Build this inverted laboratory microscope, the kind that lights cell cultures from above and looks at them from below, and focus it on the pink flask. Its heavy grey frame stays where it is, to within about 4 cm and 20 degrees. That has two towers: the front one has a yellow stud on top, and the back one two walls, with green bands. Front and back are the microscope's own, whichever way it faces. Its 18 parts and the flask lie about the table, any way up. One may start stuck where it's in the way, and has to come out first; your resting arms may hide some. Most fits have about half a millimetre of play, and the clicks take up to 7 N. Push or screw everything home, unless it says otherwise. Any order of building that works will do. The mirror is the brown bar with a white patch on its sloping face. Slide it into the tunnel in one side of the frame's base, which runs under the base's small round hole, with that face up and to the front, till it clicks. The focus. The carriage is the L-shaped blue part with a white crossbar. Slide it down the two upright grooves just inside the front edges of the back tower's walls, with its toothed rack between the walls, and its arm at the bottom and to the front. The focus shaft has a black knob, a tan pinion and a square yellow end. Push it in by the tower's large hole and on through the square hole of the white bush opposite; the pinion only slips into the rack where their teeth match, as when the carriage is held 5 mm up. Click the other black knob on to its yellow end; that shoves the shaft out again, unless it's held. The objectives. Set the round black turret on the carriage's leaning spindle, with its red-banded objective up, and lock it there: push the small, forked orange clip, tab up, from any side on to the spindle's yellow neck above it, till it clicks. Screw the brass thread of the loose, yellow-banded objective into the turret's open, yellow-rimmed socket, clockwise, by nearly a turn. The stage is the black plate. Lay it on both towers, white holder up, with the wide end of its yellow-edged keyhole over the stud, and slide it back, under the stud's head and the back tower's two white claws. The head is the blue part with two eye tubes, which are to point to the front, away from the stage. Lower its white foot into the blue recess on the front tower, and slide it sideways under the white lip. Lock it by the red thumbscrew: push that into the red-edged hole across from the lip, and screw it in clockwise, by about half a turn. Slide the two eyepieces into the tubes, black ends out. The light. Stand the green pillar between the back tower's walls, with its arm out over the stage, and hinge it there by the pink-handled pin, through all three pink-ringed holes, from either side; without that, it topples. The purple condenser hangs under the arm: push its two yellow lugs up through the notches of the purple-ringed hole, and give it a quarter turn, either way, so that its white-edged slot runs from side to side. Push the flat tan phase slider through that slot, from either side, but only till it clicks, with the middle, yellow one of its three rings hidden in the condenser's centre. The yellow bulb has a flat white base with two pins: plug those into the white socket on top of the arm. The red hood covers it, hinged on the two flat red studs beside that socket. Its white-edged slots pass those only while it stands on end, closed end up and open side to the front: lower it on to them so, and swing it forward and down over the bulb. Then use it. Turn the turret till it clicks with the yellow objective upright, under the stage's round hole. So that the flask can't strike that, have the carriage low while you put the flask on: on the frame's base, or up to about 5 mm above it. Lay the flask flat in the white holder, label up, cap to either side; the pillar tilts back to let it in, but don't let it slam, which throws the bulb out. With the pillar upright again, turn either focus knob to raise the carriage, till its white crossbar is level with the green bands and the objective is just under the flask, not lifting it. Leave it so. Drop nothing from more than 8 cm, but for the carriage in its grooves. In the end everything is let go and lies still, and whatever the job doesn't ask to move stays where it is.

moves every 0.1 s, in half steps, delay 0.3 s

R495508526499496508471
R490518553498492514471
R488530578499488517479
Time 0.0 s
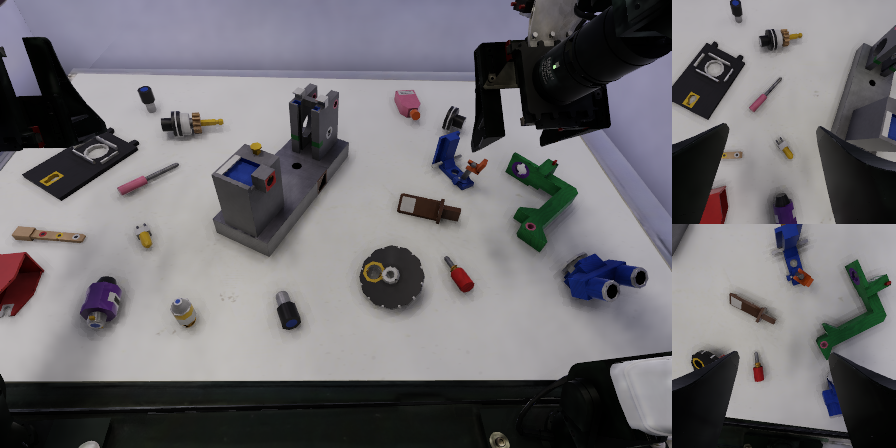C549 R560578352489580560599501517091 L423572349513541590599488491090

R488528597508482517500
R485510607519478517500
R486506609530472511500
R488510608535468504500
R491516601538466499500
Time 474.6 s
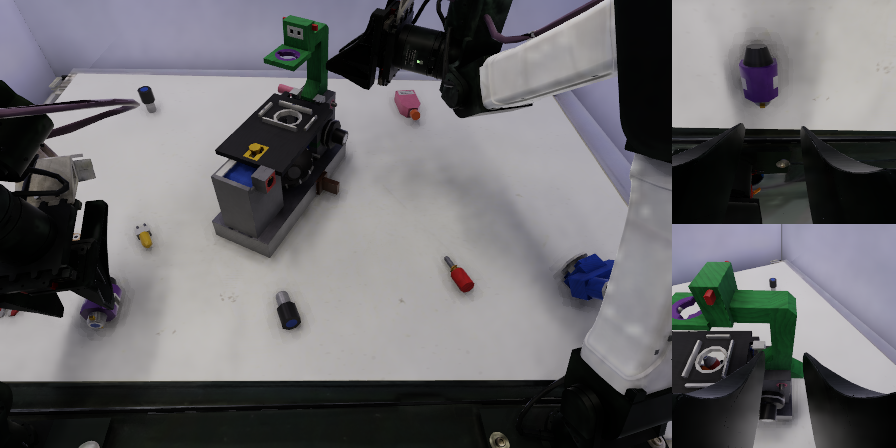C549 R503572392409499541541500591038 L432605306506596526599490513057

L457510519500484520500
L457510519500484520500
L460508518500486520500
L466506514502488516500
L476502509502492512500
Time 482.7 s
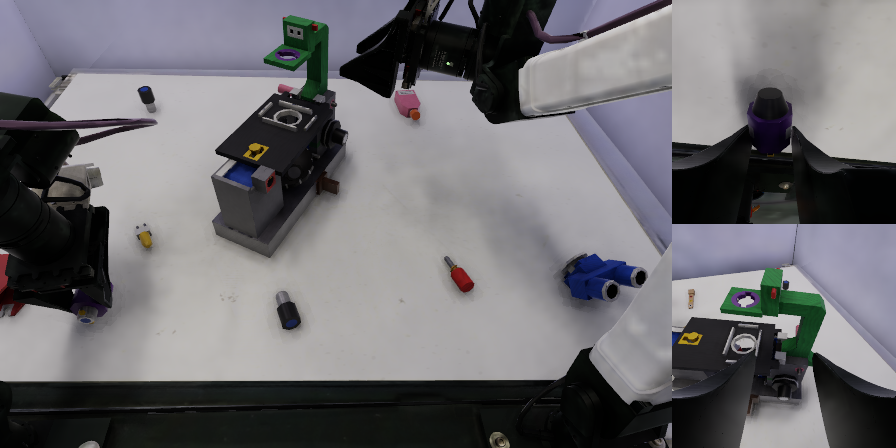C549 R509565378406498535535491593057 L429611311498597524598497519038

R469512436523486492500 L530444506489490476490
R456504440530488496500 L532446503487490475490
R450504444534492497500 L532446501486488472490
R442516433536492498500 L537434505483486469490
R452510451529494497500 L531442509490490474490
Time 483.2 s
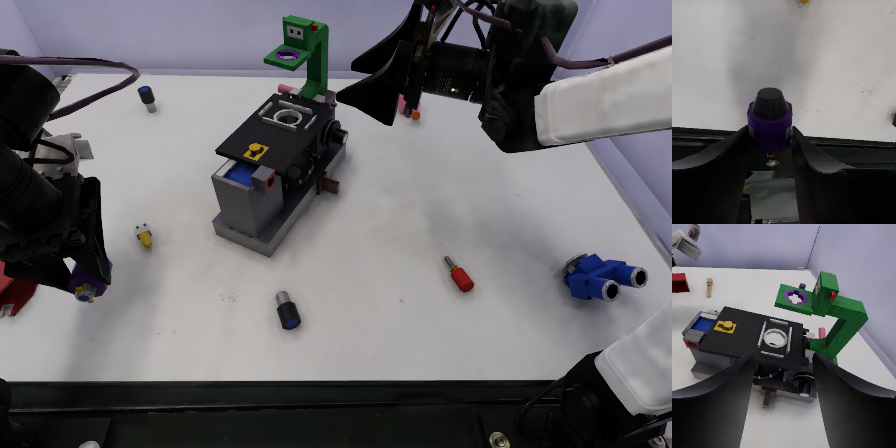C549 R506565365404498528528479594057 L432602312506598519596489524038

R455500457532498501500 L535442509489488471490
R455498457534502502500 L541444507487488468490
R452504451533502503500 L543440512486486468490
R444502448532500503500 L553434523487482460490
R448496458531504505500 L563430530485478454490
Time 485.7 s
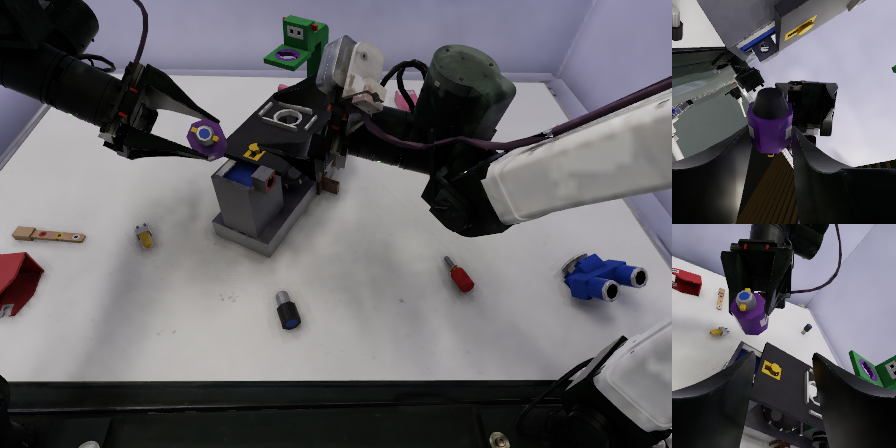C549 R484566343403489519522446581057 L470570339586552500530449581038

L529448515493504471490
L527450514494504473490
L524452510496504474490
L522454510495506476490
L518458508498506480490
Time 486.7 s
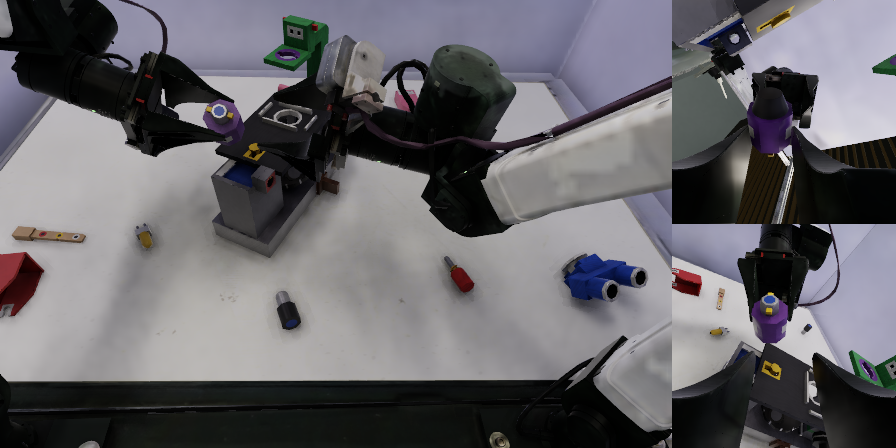C549 R484566343403489519522446581057 L474567342591541498523453585038

L512464503502504486490
L508476501500504489490
L503488499499502493490
L503496499
L501500498
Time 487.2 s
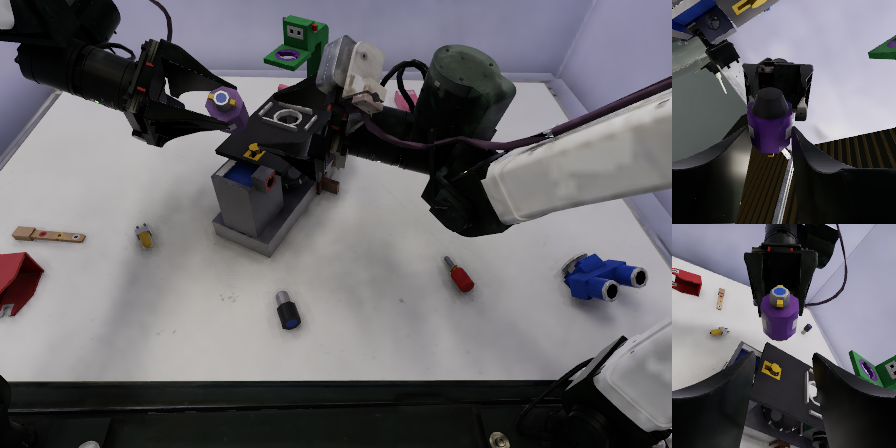C549 R484566343403489519522446581057 L475563343593536497522451584038

hold
hold
hold
hold
R493498501
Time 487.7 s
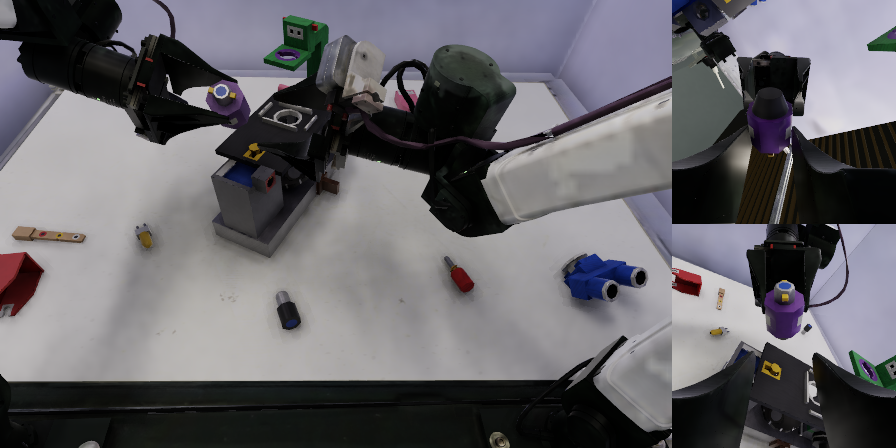C549 R484566343403489519522446581057 L476562343594534496522450584038

R488498502
R483498504
R480504502
R478512506494500498500
R477518508493500497500
R477524512491502496500
R477526512492502494500
R477526512492504494500
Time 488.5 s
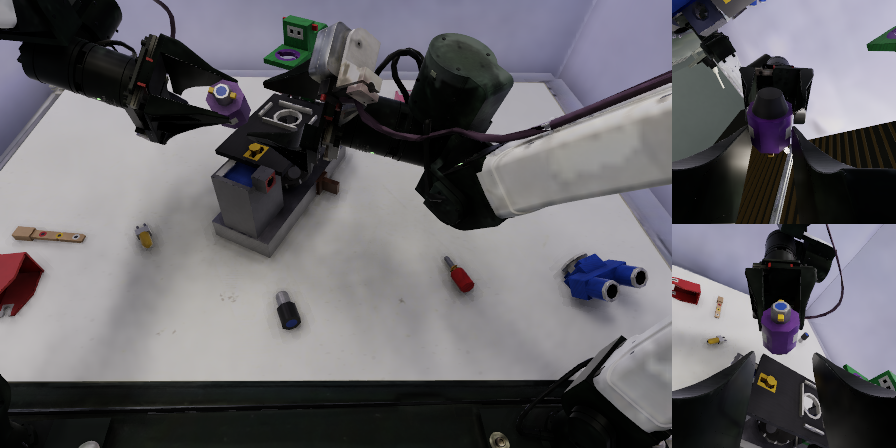C549 R481562343402486517522444580057 L476562343594534496522450584038

R477526512492504494500
R477530512490504493500
R477532512490504493500
R477532512490504493500
R482532512490504493500
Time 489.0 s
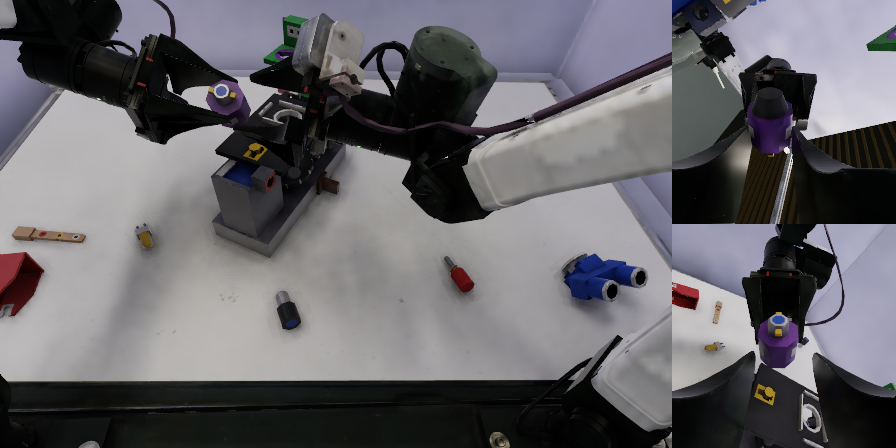C549 R478561343402485516522444580057 L476562343594534496522450584038

R483532510490504493500
R482532512490504493500
R484532511490504493500
R490532509492504494500
R493528506492504494500
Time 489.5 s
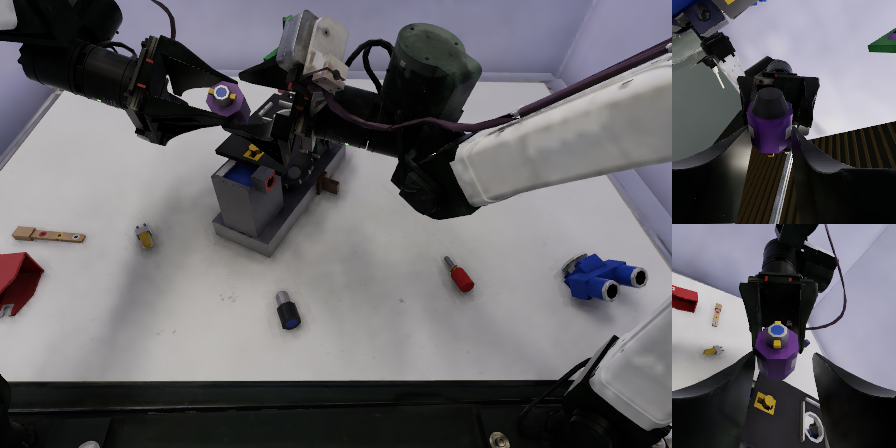C549 R475561344402485516522445580057 L476562343594534496522451584038

R495528507492504494500
R493528506492504494500
R494528504492502494500
R496526505493502495500
R498520506495502496500
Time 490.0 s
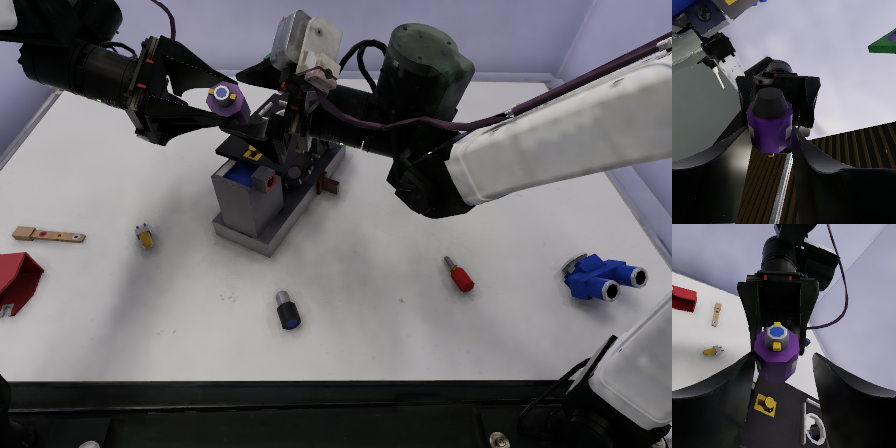C549 R474561344402486517522445581057 L476562343594534496522451584038

R500512504
hold
hold
hold
R501500498500500500460
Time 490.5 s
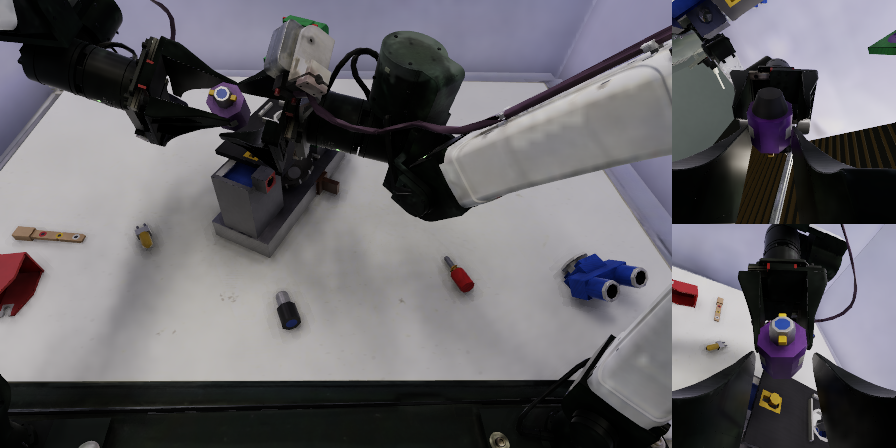C549 R473565345402489518522447582057 L476563343594534496522451584038

R501500498500500500460
R501500498500500500460
R502496501502500501463
R502498501502500501463
R502498501502500501463
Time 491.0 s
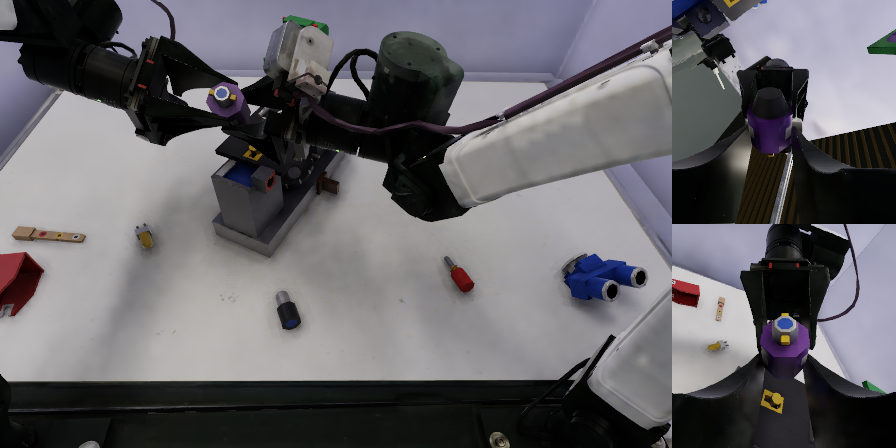C549 R473565345402489518521448583038 L476562343594534496522450584038

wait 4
L498498499500500500520
L498498499500500500520
L498498499500500500519
hold
hold
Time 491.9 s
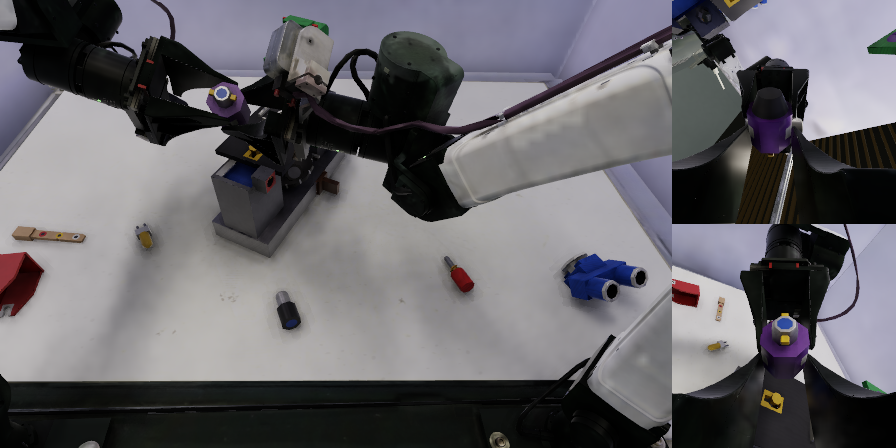C549 R473565345402489518521447582038 L476562343594534496522450584055

hold
hold
hold
hold
L488498503
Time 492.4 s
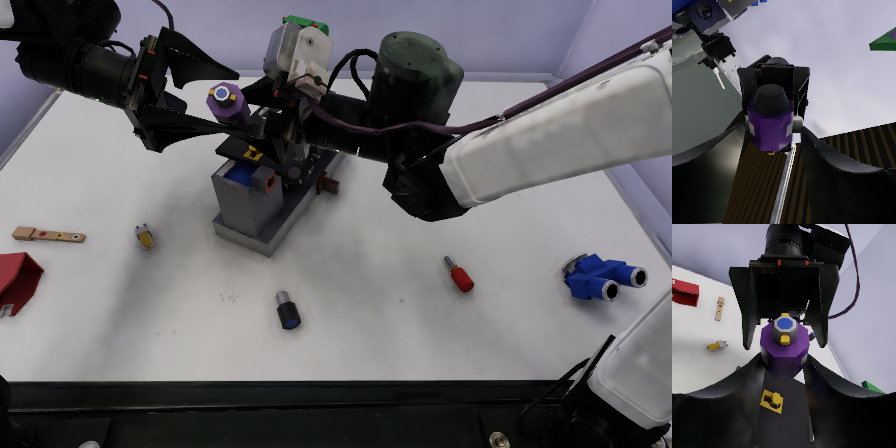C549 R473565345402489518521447582038 L476562343594534496522451584057

L479494504
L474492504
L474490510
L476492511
L479496508
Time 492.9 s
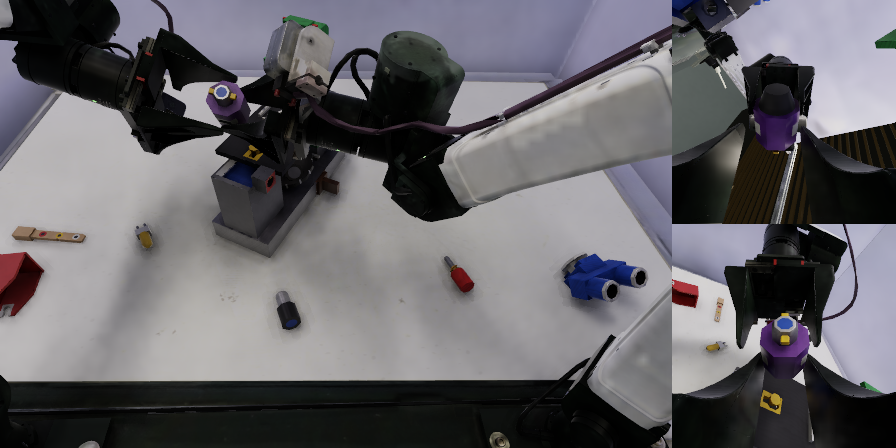C549 R473565345402488518521447582038 L475562341594535495523450584057

L479494508
L478492510
L478492510
L485494509
L490496509
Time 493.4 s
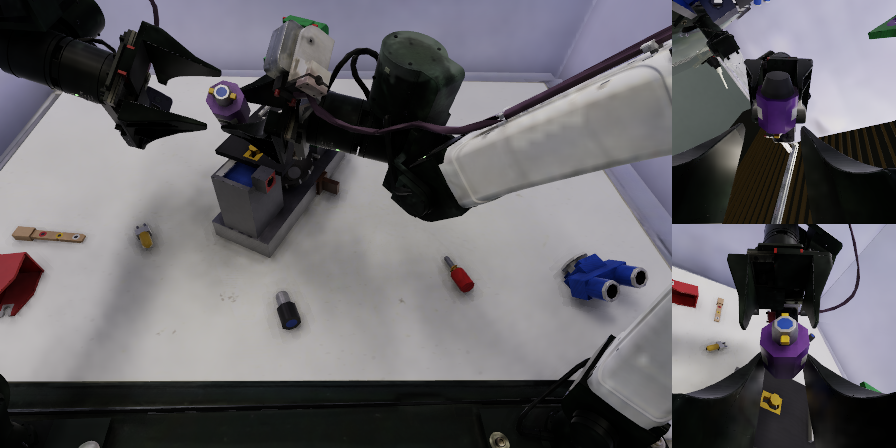C549 R473564345402488518521447582038 L471560342593535495523450583057

L494498508
L495498511
L494498513
L496498514
L497498512
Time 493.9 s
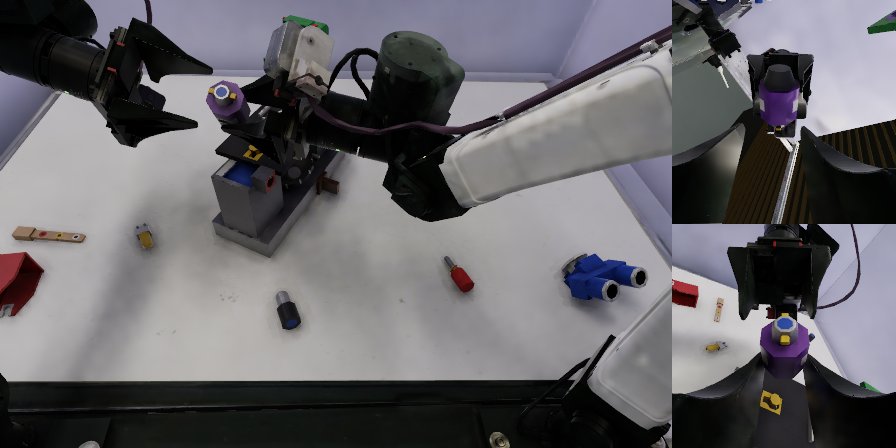C549 R473564345402488518521447582038 L469560341593535495523450583057

L497498507
L498496504
L499496502
hold
hold
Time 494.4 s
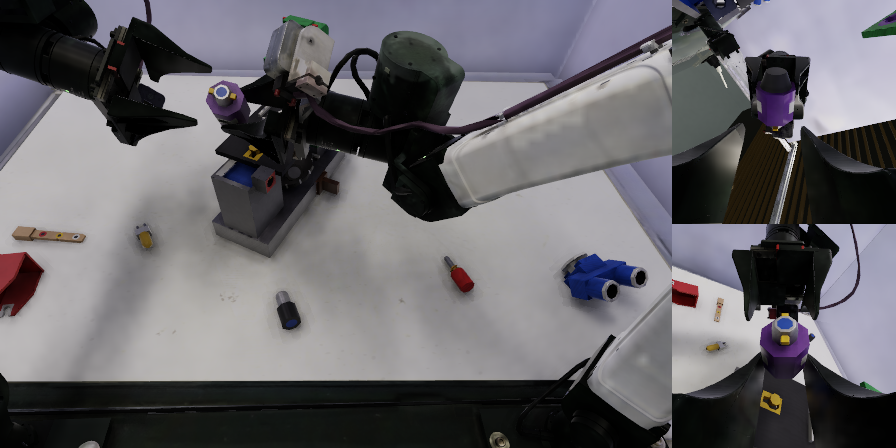C549 R473564345402488518521447582038 L468560343594535495523450584057

hold
hold
R504504511489504500490 L493510521499496508500
R507508518478508499490 L488522543498492519500
R511514529467510501490 L478534567497488527500
R516518538459514500490 L470548579497484538500
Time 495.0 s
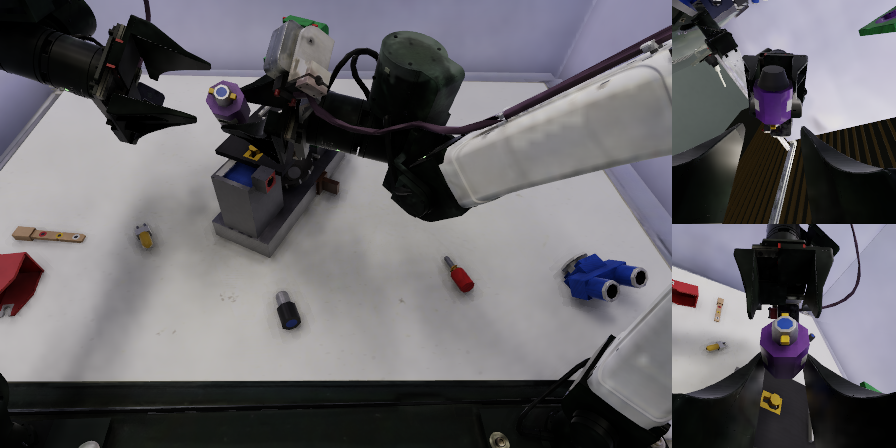C549 R473564345402488518521447582038 L468559343594534495522450584057

R519516543461516500490 L471552572496484540500
R519516547458518501490 L466556575495482541500
R519512547456518505490 L462556577495480541500
R516508544461516505490 L464552569497480538500
R516504548458518506490 L460552568497480538500
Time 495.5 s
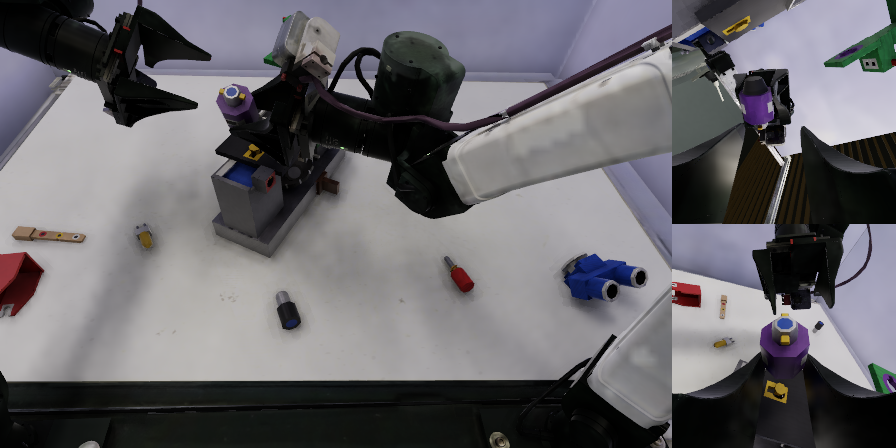C549 R475568348403492523524460588038 L465563355590544501522453585057

R517500551459518509490 L460550561498480536500
R511492544468516508490 L470538550500484530500
R513494545471516507490 L471536542500484526500
R512496542471516507490 L473534538499486523500
R511498544475514507490 L479526534500488520500
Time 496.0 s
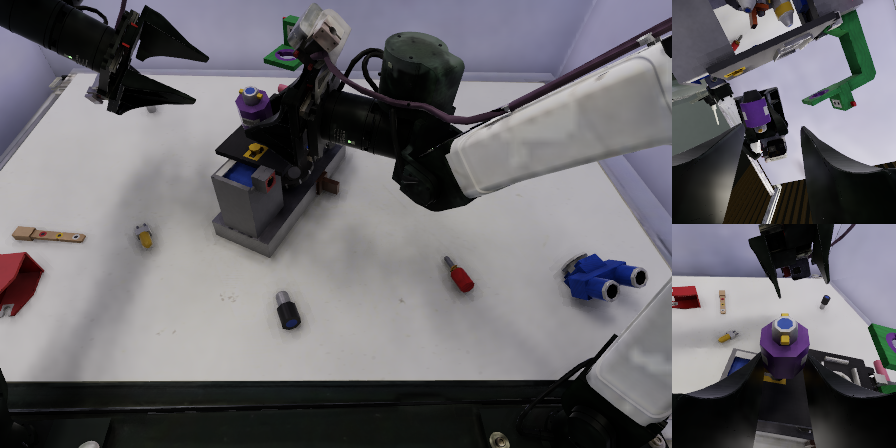C549 R479573354406498533533484593038 L459569367580559508522458588057

R511500544482512507490 L481522529502490516500
R509500541486510507490 L486520518501492513500
R504490532491506505490 L489516515502494512500
R499480528498506506490 L490516513503496512500
R497472527503504508490 L490516513503496512500
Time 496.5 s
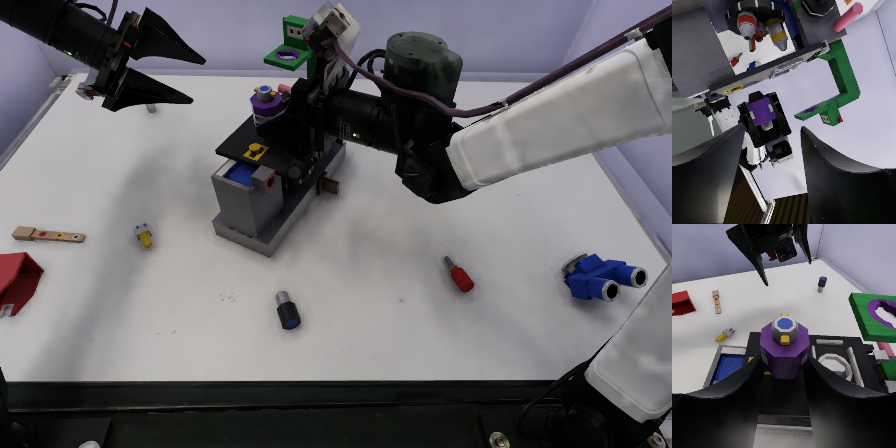C549 R481578359408503539539497592038 L457572370577563510520461590057

R499478528504504506490 L491514511502496510500
R499480528504504506490 L493508510501496507500
R501476529506504507490 L498504506
R500478526504502506490
R500478524504502506490
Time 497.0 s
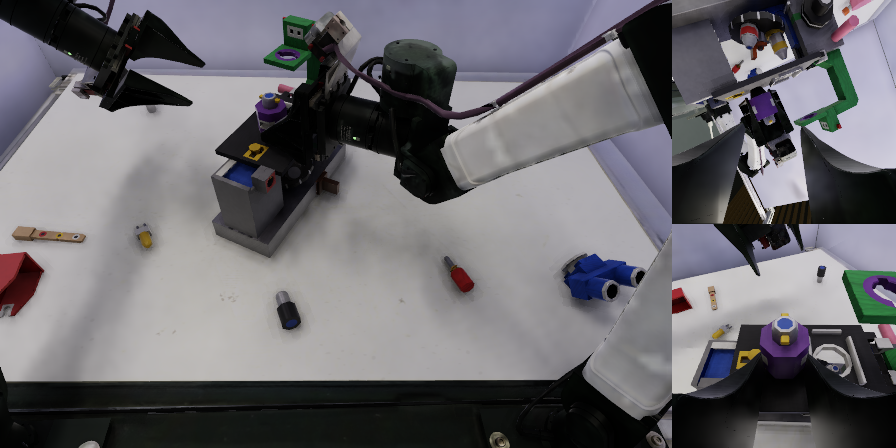C549 R482580360408504540540500592038 L456573371574566512521461590057

R499478522502502505490
R500478520
R499478517
R499478517
R499478517
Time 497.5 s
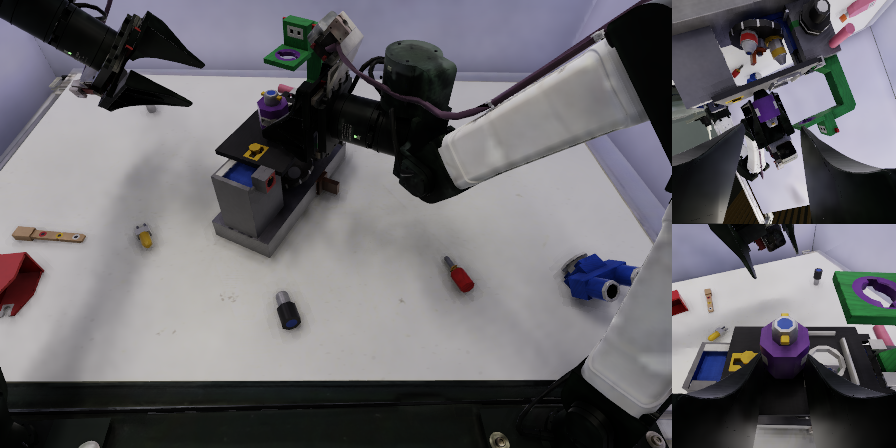C549 R482580362409502541541500591038 L455574372572568513520461590057

R498480514
R499484508
R497492501
hold
hold
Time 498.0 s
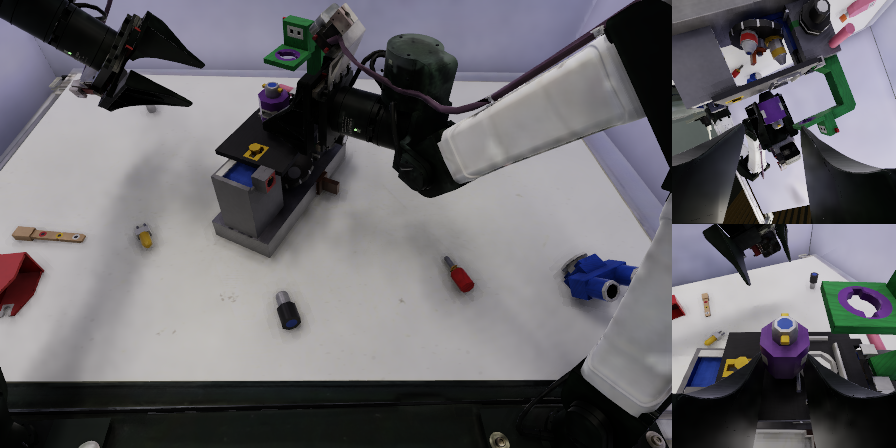C549 R482578364409500542542500591038 L455574372572568513520461590057

hold
R503500508
R507498518
R510496526
R513500532498500499490
R511506529
